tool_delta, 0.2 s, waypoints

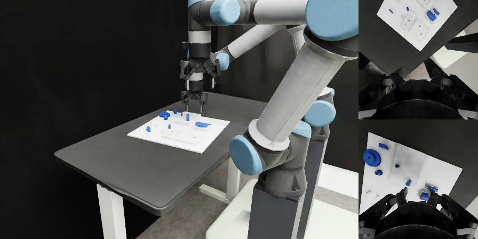R 76 440 1262, 0 100 0, 99 0 -14, 60. L 74 239 931, 3 100 -3, 98 -2 22, 85. Camera 527, 0 37 93, 100 0 0

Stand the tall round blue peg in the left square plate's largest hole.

R504488502500500494501 L500500500
